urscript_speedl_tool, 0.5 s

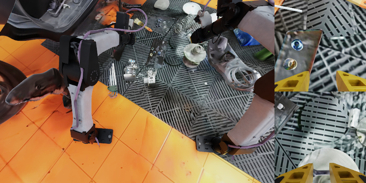R 309 441 450, -17 87 47, 92 -3 39, 19. L -67 513 539, 17 71 69, 97 -1 -23, 33. Camera 565, -3 95 31, 100 3 0

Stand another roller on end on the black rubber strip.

speedl(in_tool([-0.061, 0.125, -0.054, 0.15, 0.02, -0.13]), a=5) # right
rq_move(255) # right
speedl(in_tool([-0.030, 0.083, -0.039, 0.00, -0.04, 0.00]), a=5) # left
rq_move(165) # left
